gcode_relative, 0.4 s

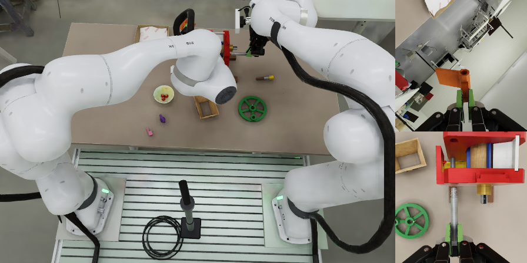R 492 -194 188, -1 26 -97, 100 3 0, 10. L 508 33 285, 90 35 -25, -11 75 65, 12. Camera -204 -17 1076, 38 0 -92, 4 -100 1

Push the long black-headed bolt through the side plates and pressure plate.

T1 G91 G1 X0.0 Y0.0 Z0.0 A0.0 B0.0 C0.0 S0.0
T2 G91 G1 X-17.0 Y-27.7 Z4.9 A11.8 B1.2 C-11.1 S0.3
